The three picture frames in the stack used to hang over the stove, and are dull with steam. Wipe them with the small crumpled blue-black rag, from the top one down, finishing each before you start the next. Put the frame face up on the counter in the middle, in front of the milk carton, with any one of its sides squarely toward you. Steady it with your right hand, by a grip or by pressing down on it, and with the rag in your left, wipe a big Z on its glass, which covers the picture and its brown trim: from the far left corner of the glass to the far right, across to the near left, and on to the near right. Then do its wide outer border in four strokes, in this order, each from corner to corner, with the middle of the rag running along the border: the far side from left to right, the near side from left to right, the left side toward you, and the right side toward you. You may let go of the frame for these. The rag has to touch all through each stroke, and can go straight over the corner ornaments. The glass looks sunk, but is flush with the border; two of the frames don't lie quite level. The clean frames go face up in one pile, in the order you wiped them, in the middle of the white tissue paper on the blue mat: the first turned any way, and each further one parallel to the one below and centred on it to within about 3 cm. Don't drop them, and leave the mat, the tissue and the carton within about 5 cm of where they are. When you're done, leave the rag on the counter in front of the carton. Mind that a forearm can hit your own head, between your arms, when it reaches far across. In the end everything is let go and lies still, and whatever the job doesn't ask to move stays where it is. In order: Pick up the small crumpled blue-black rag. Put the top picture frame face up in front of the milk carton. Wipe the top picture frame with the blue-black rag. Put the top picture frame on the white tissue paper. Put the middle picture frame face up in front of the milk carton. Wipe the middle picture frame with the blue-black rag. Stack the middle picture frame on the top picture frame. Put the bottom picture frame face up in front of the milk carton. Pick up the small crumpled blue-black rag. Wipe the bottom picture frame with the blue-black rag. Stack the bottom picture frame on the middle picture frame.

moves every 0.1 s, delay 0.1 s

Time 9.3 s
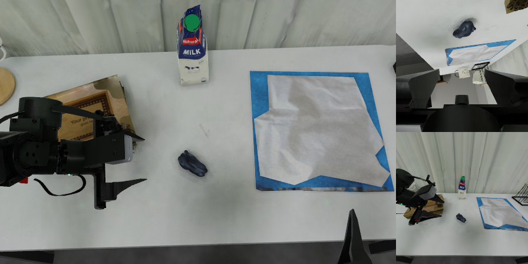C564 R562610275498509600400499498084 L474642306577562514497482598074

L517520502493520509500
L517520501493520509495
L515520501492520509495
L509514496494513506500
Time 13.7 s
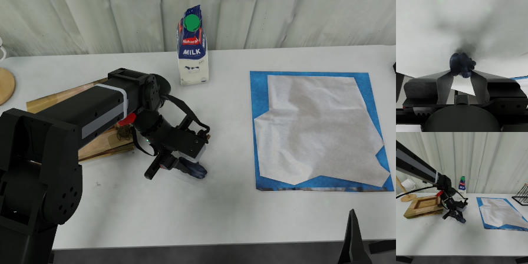C564 R562610275498509600400499498084 L495669311555577466551501586026

L500476500
L500485500
L500493499
L499498499
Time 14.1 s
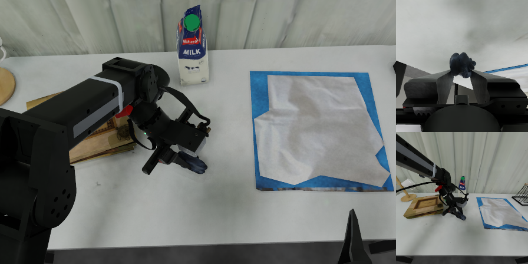C564 R562610275498509600400499498084 L495663311555577467551501586026

L499498500
L500498500
L500498500
hold
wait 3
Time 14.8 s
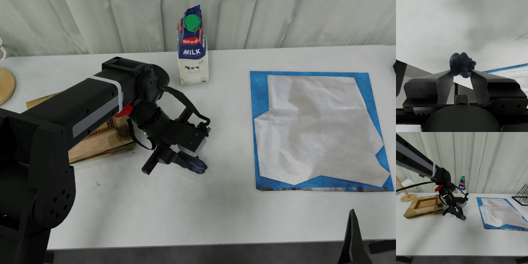C564 R562610275498509600400499498084 L495662311555577466551501586026

L500500506500493501490
L500500512500485500490
L500500518501480500490
L501499521501479499490
L502498523501479498490
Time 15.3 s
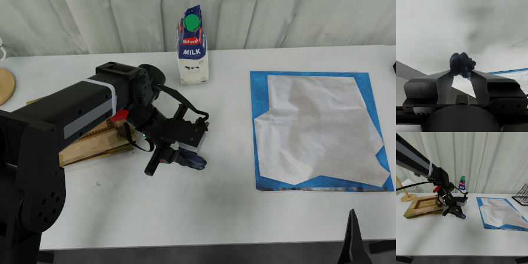C564 R562610275498509600400499498084 L494663314558578476536502593026

L503498523500479498490
L503498524500479498490
L503498524501479498490
L502498525501479499490
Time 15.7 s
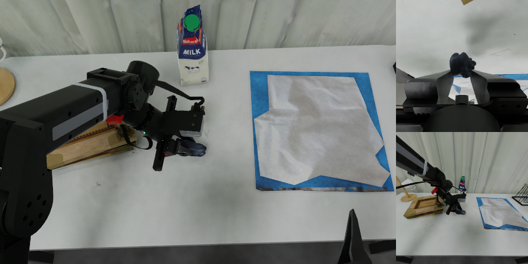C564 R562610275498509600400499498084 L494663321563578493508503600026

L501499526502479499490
L500499528502479499490
L500498531502478499490
L500498535502479499490
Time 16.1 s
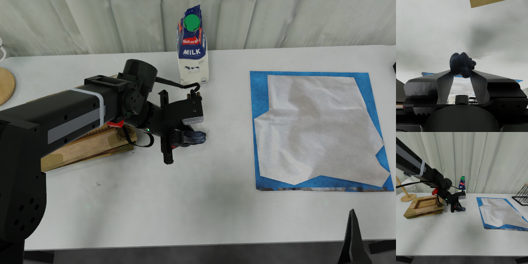C564 R562610275498509600400499498084 L494663329562578509482503598026

L500498538502479500490
L500499540502482500490
L499502539501485500490
L499503538501489499490
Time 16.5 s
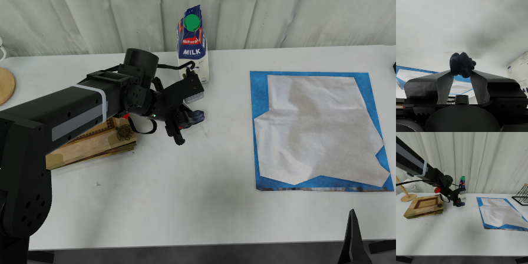C564 R562610275498509600400499498084 L495662343558578523461501592026

L498504537500492500490
L498514524500495500490
L498522512
L498521505
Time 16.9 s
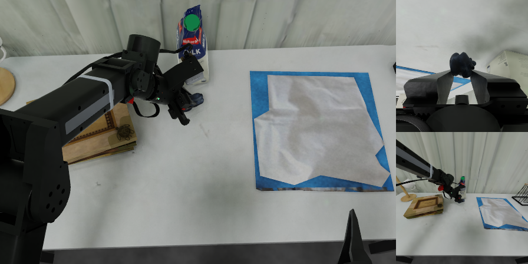C564 R562610275498509600400499498084 L494665351556578527455502589026

L499513506
L500506507503499499490
L500506506
L499505505502500500529
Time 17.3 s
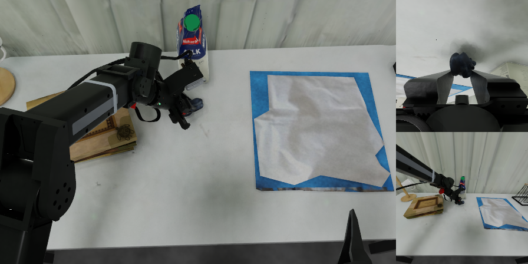C564 R562610275498509600400499498084 L494669351556578527454502589026

L499504504502500500529
L499502504502500500524
L499502504502500500506
L499502504
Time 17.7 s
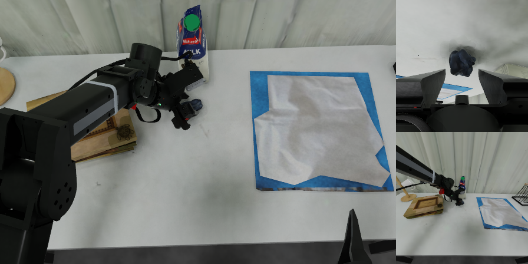C564 R562610275498509600400499498084 L494670351556578526454503589053

L499502504
L499502503
R489504508498496500500 L496491500
R477509515497492500500 L493480498
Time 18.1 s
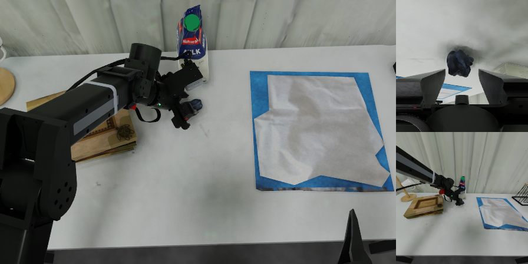C564 R561612276496511599400499496084 L493670352556578527455502589054

R471508519498489500500 L490471498500499500500
R472504520500490501500 L489468498
R471504520501489501500 L486473494499497499500
R470503520501489501500 L483477492499495498500
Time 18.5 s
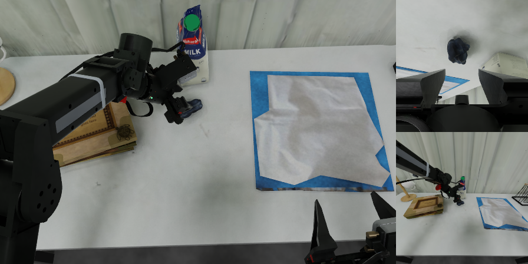C564 R551617282485519597401500484084 L490661351555578528453501588054

R470502521500489502500 L480479492499493497500
R469500521500489502500 L479480494499492497500
R469501521499488502495 L477483494499491497500
R469504520498488501495 L476487493499490497500
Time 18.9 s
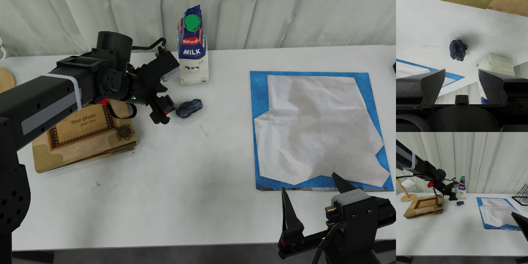C564 R540621289471523593404498471083 L482655347554578531446504584054

R468506520497488501500 L475490494499490497500
R468507519497488501500 L474492494500490497500
R469508519497488501500 L474494494500490497500
R469509519497488501500 L474494494500489497500
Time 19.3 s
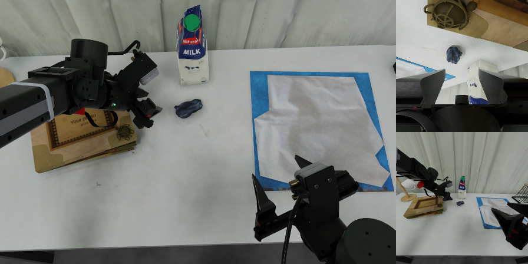C564 R528624297458528586410495457080 L472653343552577536436507577054

R469510518497488500500 L474494494499489497505
R469511518496488500500 L474494495499490497505
R469512518496488500495 L473495494500490497500
R469514517495488500495 L474495493500490497500
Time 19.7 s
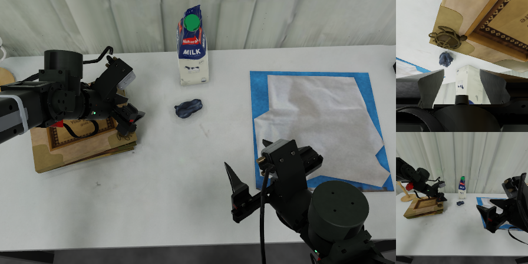C564 R515628305444531577418492444078 L460653339548577542426511566058

R469515516494488499500 L474494494500490497500
R469514516494488499500 L474494494500490497500
R469515516494488499500 L474495494499490497500
R470517515494488499500 L474495493499490497500
